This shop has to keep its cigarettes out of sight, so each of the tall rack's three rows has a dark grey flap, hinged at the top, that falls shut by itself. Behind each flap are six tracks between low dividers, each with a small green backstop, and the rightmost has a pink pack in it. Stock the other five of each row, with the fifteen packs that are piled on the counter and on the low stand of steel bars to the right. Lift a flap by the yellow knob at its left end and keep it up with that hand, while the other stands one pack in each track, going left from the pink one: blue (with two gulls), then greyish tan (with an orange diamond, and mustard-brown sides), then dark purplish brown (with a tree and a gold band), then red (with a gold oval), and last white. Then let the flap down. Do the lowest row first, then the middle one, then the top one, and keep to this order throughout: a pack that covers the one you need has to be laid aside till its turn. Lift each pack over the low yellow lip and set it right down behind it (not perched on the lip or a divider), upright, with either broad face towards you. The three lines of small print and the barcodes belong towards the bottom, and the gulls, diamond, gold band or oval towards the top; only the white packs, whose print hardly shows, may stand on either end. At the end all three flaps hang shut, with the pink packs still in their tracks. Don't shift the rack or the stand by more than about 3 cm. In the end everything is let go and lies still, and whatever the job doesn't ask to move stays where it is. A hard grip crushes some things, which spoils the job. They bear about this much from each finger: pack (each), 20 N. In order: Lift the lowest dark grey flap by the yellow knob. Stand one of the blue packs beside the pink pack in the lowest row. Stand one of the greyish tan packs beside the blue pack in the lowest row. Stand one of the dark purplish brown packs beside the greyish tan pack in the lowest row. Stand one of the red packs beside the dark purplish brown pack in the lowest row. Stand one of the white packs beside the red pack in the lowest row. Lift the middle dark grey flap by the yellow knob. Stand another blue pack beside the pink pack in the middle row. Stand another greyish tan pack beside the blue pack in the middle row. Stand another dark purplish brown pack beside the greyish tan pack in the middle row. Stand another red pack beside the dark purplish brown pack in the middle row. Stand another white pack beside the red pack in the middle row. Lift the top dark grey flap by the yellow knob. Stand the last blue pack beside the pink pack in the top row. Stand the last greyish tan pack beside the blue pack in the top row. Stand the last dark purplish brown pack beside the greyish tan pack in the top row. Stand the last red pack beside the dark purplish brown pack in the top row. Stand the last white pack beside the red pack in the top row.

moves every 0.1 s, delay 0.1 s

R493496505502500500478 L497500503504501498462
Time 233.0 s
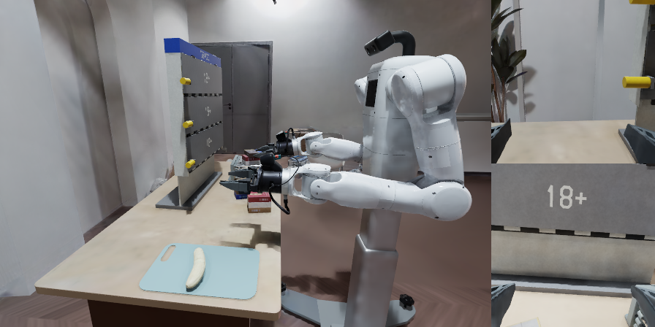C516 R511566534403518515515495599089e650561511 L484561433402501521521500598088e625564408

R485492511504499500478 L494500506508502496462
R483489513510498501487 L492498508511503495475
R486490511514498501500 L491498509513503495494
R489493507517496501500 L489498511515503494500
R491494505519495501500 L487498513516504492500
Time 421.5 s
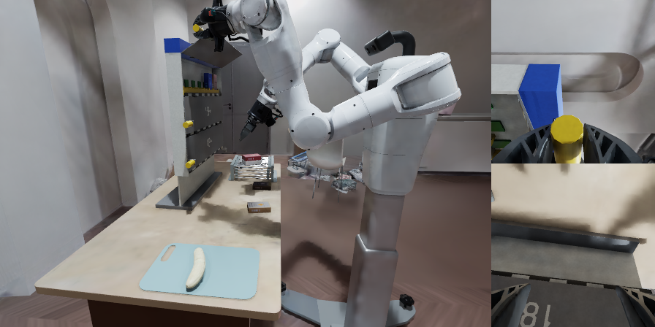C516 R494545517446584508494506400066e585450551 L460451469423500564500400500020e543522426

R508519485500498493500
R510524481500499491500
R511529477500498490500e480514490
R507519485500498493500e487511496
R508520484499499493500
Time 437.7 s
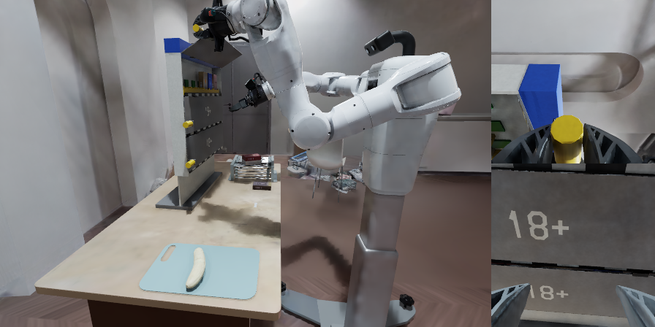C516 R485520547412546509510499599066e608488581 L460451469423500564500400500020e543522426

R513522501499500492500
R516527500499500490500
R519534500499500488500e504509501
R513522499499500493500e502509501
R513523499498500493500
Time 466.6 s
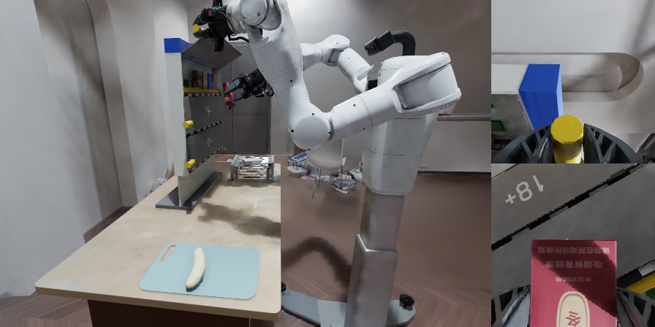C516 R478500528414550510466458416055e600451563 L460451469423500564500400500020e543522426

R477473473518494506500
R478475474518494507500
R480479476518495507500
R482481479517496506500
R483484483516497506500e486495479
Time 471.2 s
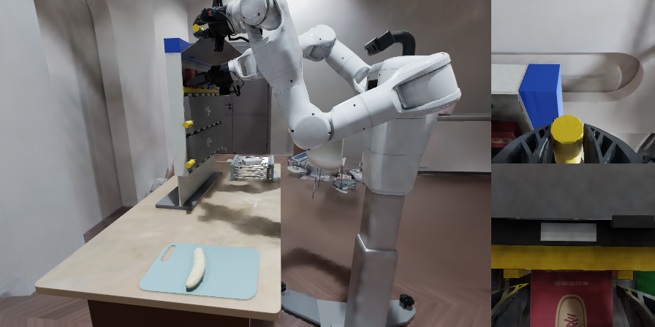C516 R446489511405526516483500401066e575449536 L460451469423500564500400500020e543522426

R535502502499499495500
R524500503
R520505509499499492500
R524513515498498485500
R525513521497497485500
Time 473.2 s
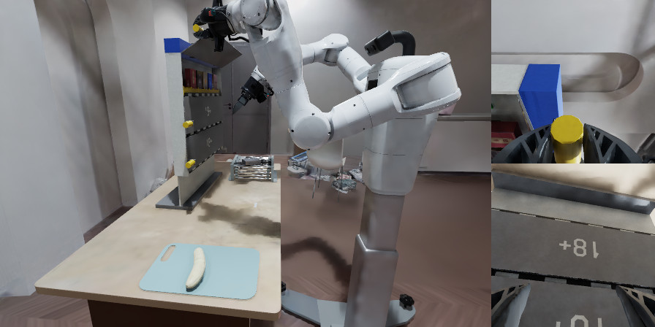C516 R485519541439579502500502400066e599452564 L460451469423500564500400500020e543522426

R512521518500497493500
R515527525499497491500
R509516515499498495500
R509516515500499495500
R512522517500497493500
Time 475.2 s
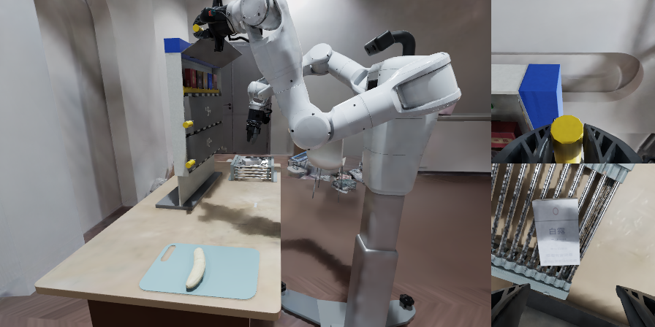C516 R505561574485599496530501405066e585462562 L460451469423500564500400500020e543522426

R505518511501497495500e485507491
R505514509501497496500
R503509506
R502508503
R501507502
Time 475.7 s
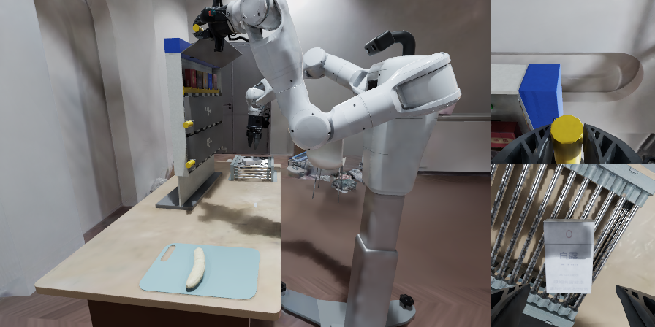C516 R507568579492600497534500406066e580466560 L460451469423500564500400500020e543522426

R501508502
R501507502
R501507502
R500507502e496503497
R500505502e496502497
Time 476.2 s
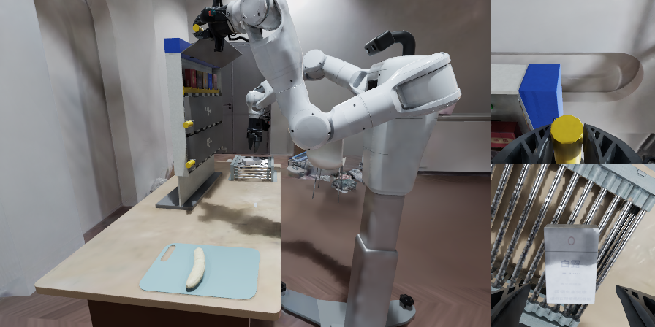C516 R507572579492600496535500406066e579468560 L460451469423500564500400500020e543522426

R501502502
hold
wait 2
R498511499500500502509
R497521498499500505509
R500526497497500504506
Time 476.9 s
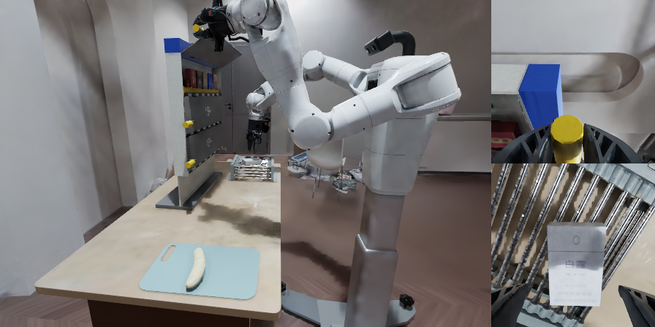C516 R506573580490599497535501406070e578469559 L460451469423500564500400500020e543522426

R501523498498500503500
R499518499499500502500
R499514498498500502500
R499508500
R500507501
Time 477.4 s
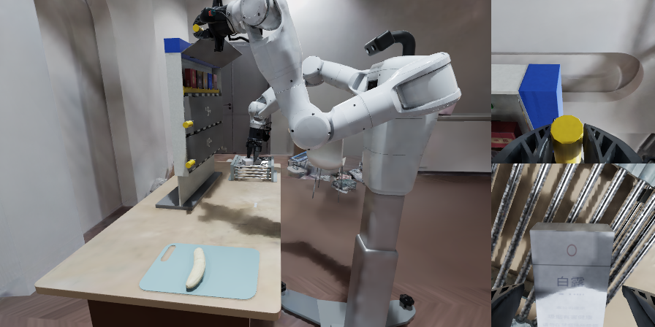C516 R506584579484599494535500406075e578474562 L460451469423500564500400500020e543522426

R499507500
R499508500
R499507500
R498507499
R498507499
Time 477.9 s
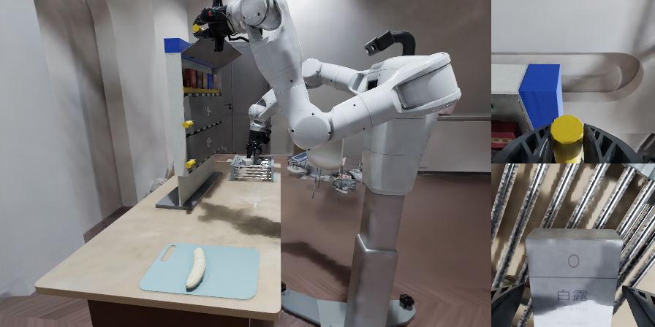C516 R506588579484598494535500406075e577477562 L460451469423500564500400500020e543522426

R499504499
hold
hold
hold
R499500499500500500494
R499500499500500500494
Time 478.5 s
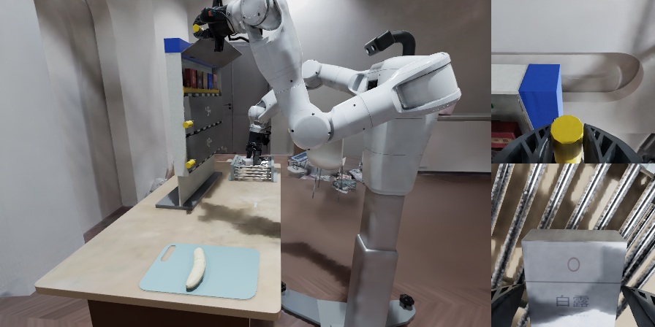C516 R505589579484598494535500406075e576478562 L460451469423500564500400500020e543522426

R500500500500500500488
R500500501500501500488
R500500501500501500488
R500500500500500500488
R500500500500500500488
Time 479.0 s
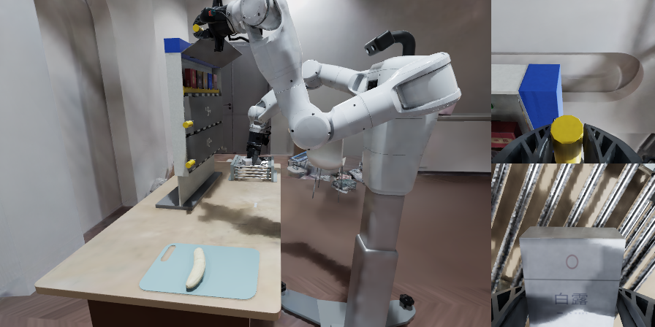C516 R505589579484598494535500406057e576478562 L460451469423500564500400500020e543522426

R500500500500500500488
R500490500500500500494
R500479499500500500494
R496467491500501503494
R494462483500501506504
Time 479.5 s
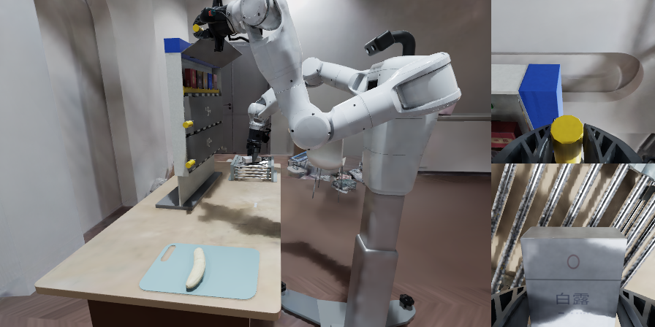C516 R505584578483598494534500406055e579474562 L460451469423500564500400500020e543522426

R491460476499503512500
R490462473498504518500
R490462467497504520500
R490462465496504520500
R488459462497504520500
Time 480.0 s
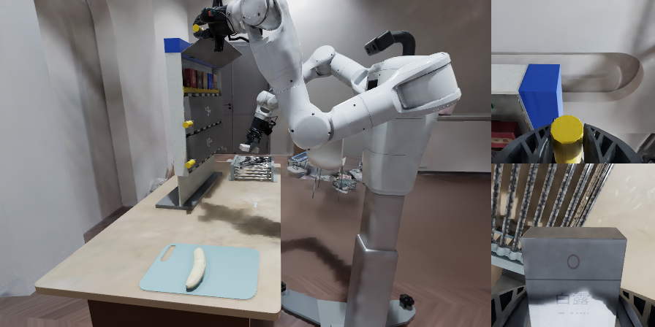C516 R500566566458591495527507404055e593463568 L460451469423500564500400500020e543522426

R488458461497504519500
R486455457497503519500e524501510
R486456458497504519500e518503508
R486457456497504518500
R486458457498503517500
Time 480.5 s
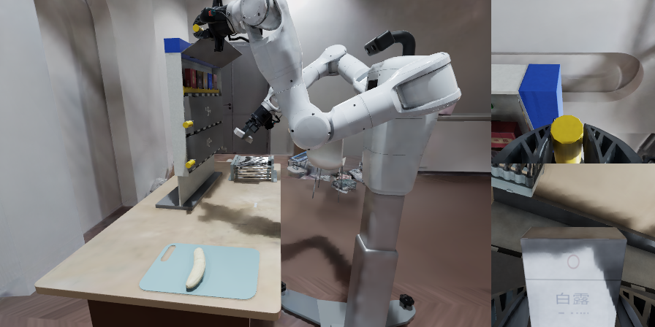C516 R493545548429571498515511402055e604461572 L460451469423500564500400500020e543522426

R485458457498502516500
R484458458498503516500
R483459458499503516500
R484461458499502515500e478496488
R483461458499502515500e475497485
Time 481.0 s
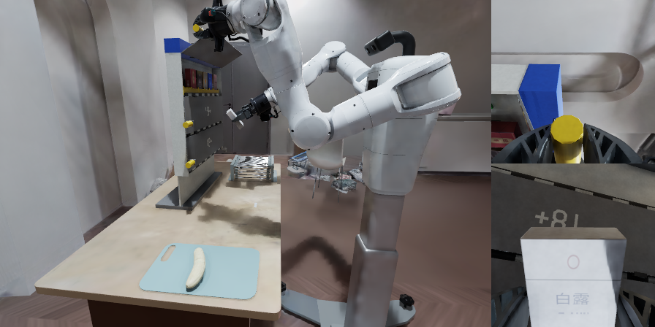C516 R485525530413548502504511401055e601458569 L460451469423500564500400500020e543522426

R481461459498503515500
R480462459498503516500
R479461460498503517500
R478462461499503517500
R477461462499504517500
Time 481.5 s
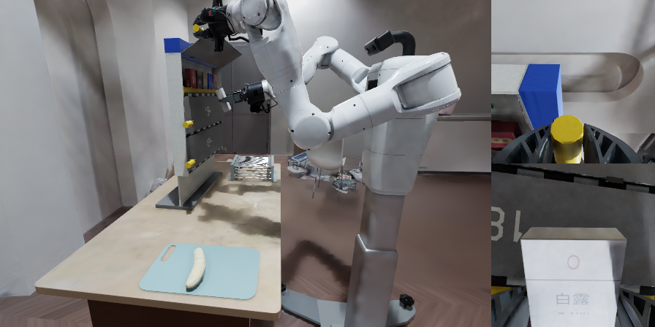C516 R473501510402518508493508401055e585455556 L460451469423500564500400500020e543522426

R477463465498504518500
R477465466498504519500e469507463
R477471472499504516500e473510466
R478476475499503513500
R483485486499502507500
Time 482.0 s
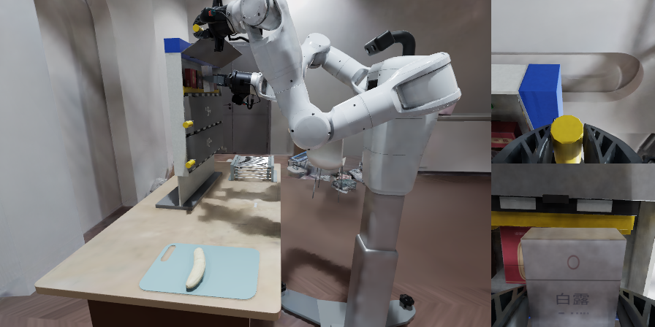C516 R462483494402487516484502401055e571456539 L460451469423500564500400500020e543522426

R489495494
R492498499
R493498498
R493498497
R493499497
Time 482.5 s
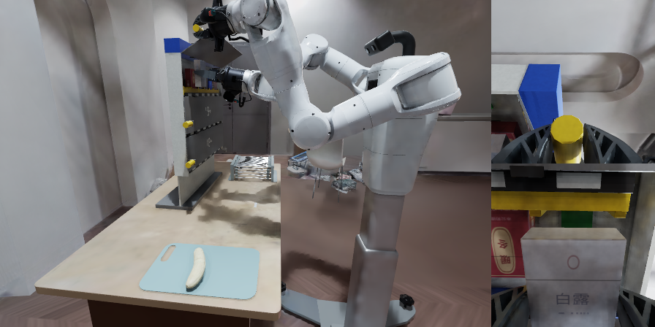C516 R456479492403483517482500402055e567458534 L460451469423500564500400500020e543522426

R495499498
R498500499
hold
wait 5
R493500500
R486499501
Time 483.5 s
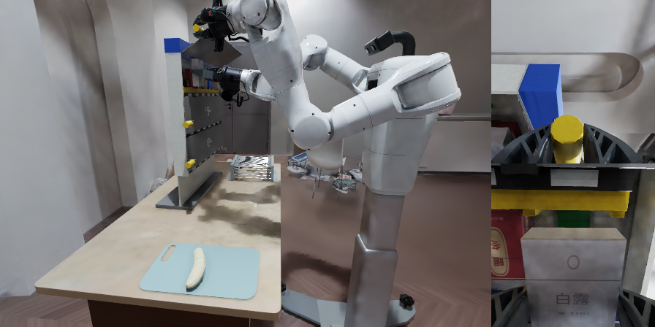C516 R455479492403483517483500402055e567459533 L460451469423500564500400500020e543522426

R481499503
R479499504
R479500505
R481500505
R485501504
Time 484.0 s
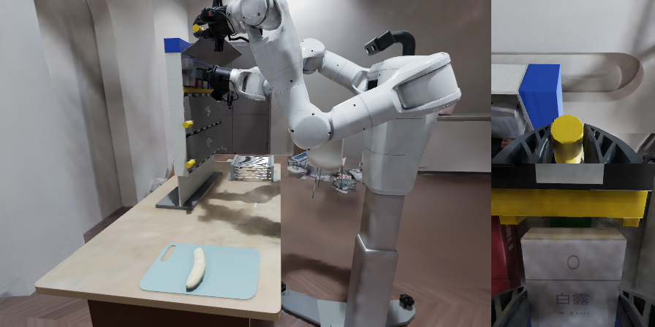C516 R445479493403483517483500401055e563463531 L460451469423500564500400500020e543522426

R488501502
R492502501
R495503501
R498507501
R500509501
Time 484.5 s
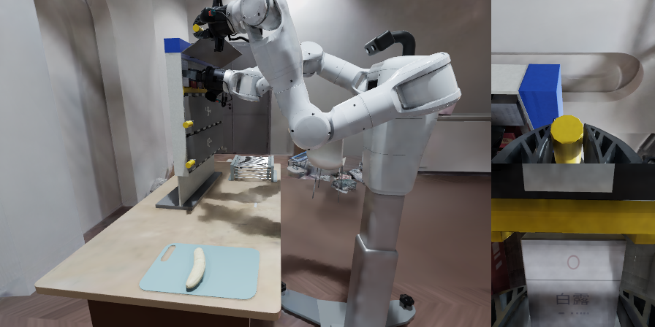C516 R440480494403483517483500401055e562466529 L460451469423500564500400500020e543522426

R500506501
R500506501
R500506501
R500508501
R500505501
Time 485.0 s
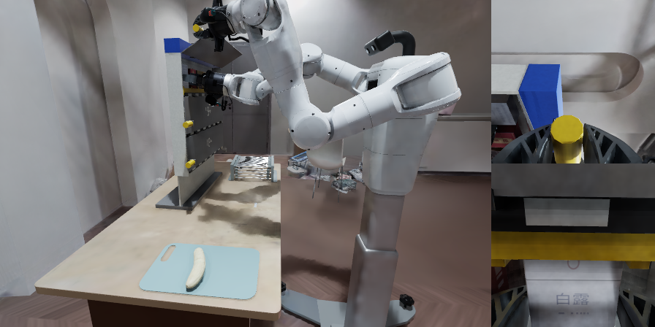C516 R440483493403483517483500401055e561467529 L460451469423500564500400500020e543522426

R500505501
R500505502
R500504502
R500502501
R500502501
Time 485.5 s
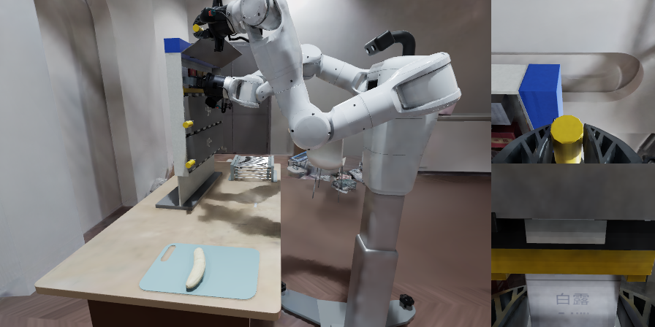C516 R440485493403483517483500401055e560468529 L460451469423500564500400500020e543522426

R500502501
R500502502
R500502502
R500502501
R500502501
R500502501
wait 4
R500501501500500500514
R500501501500500500512
R500498499500499501508
R500494499
R509495498 Le499501490
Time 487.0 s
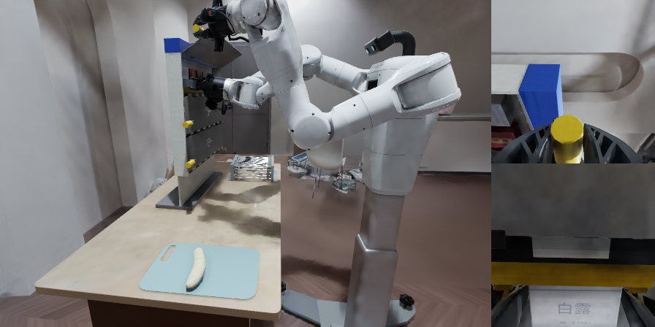C516 R440486494403483517483501401066e561468529 L460451469423500564500400500020e543522426

R519496496 Le498501489
R528498495
R533498495
R536497498
R537497501
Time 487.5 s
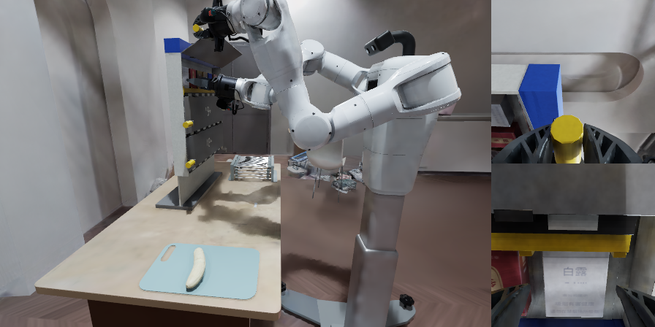C516 R452486492403483517483500401066e564463532 L460451469423500564500400500020e542522424

R532497502 Le499501489
R531498505 L503504499e500505488
R533498508 L506508498
R530498509 L506508498
R530497509 L509514498
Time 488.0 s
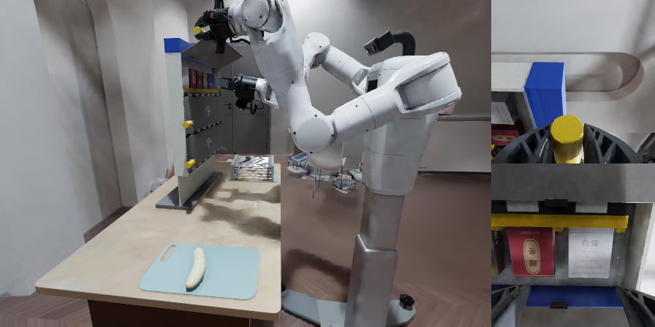C516 R469486495403483517483500401066e571455538 L461453468423500564500400500020e543524421

R533498510 L512520498
R530498509 L511529498
R524498507 L510534498e517530487
R513498504 L504537499e519529486
R504498501 L498540499
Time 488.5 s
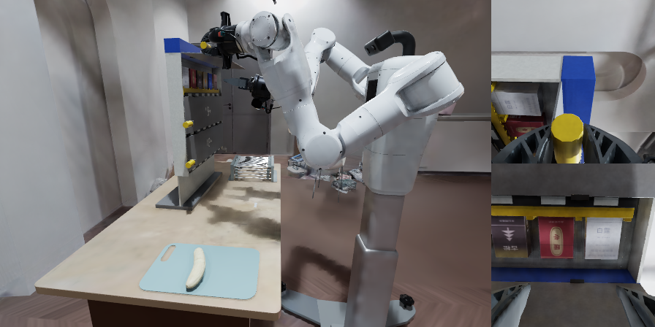C516 R482486499403483516483500401066e577451542 L466463468423500564500400500020e548534419

L496531500
L490532501
L485532502
L485529502
L483523503
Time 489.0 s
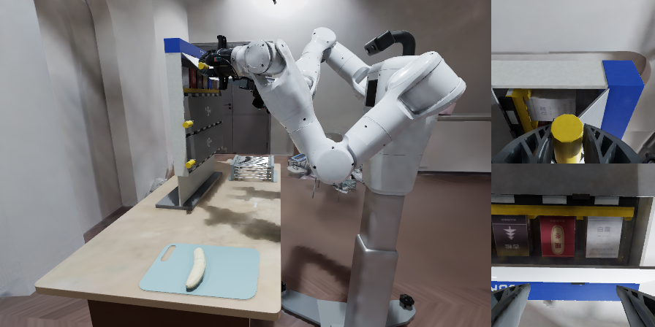C516 R483486499403483516483500401066e577450542 L462479468424499564501400500020e555543416

L481520503
L482517503
L484511503
L485509503
L488506502
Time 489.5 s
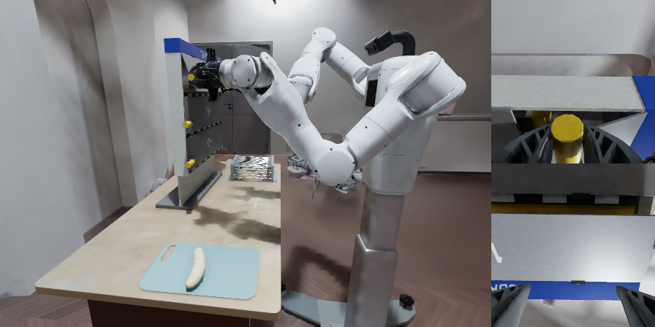C516 R483485499403482516483500401066e577450543 L454487470423500564500400500020e556544416

L491505502
L494503501
L494502501
L493502501
L492502501
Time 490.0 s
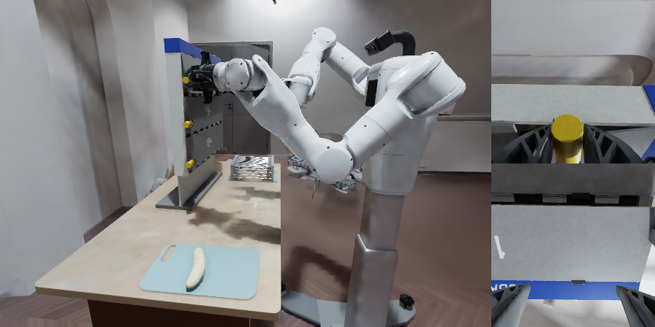C516 R483485499403482516483500401066e577450543 L450488470423500564500400500020e555542417

L492502502
L494501501
L497500500
L499500500
hold
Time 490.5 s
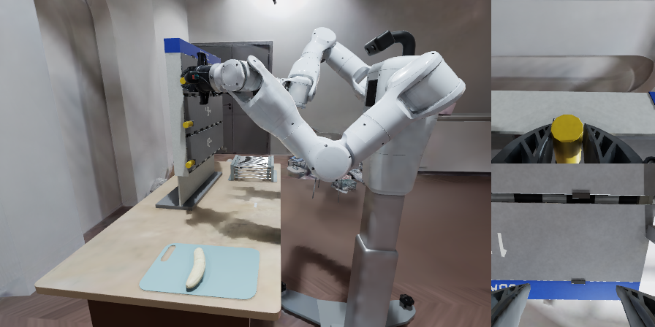C516 R483485499403482516483500401066e577450543 L448489471423500564500400500020e554541417

hold
L500500500500500500531
L500500500500500500531
L500501501500500500519
hold
L506501496
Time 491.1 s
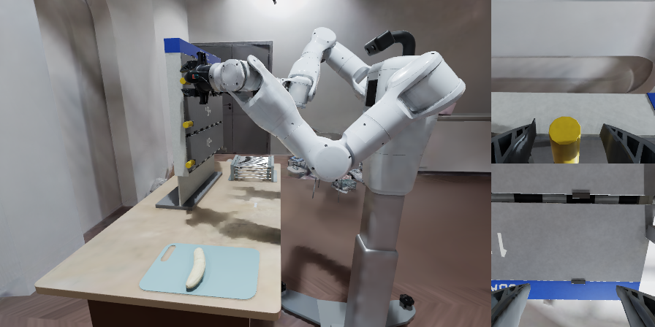C516 R483485499403482516483500401066e577450543 L447489470423500564500400500050e554542416

L512501490
L519501483
L522503482
L515503487
L512504490
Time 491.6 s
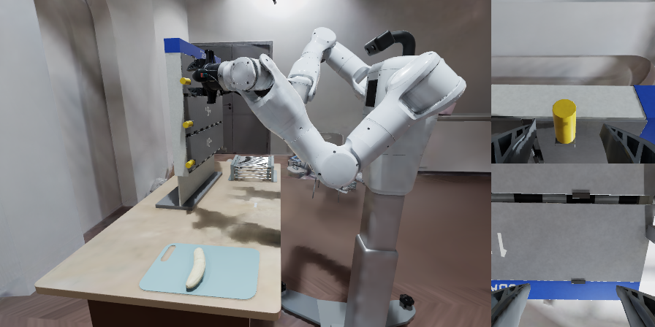C516 R483485499403482516483500401066e577450543 L455488465423500564500400500050e557545414

L513502489
L512502489
L510502491
L507502495
L505501496
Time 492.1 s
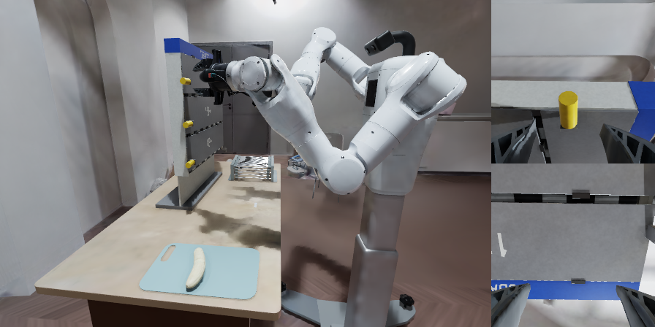C516 R483485499403482516483500401066e577450543 L460489460423500564500400500050e560548411

L506501496
L506501494
L506501495
L506501495
L505501497
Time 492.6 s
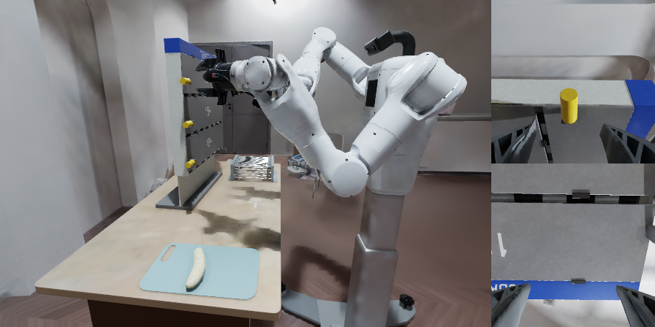C516 R483485499403482516483500401066e577450543 L463488458423500564500400500050e561549410

L502501498
hold
hold
hold
hold
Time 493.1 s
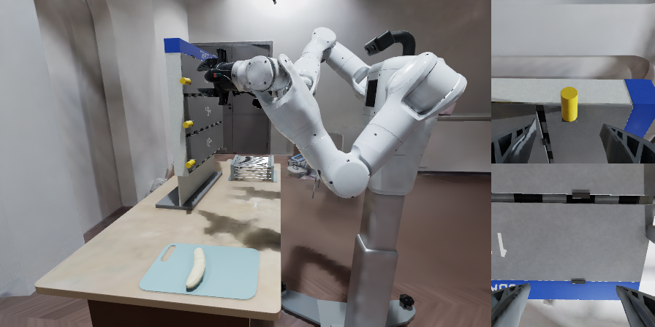C516 R483485499403482516483500401066e577450543 L464489457423500564500400500050e562549410

hold
hold
hold
hold
hold
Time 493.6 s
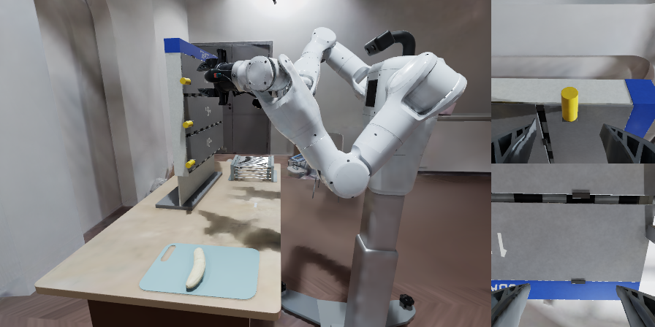C516 R483485499403482516483500401066e577450543 L464489457423500564500400500050e562549410

hold
hold
hold
hold
hold
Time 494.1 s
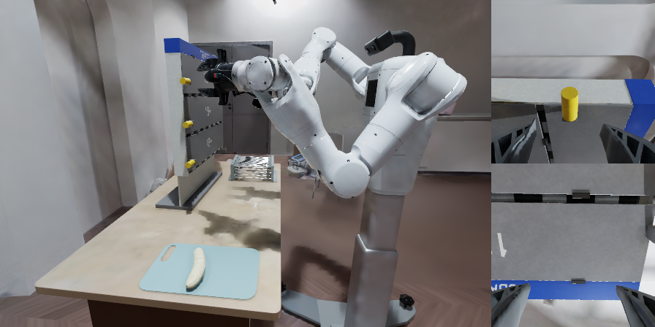C516 R483485499403482516483500401066e577450543 L464489457423500564500400500050e562549410

done
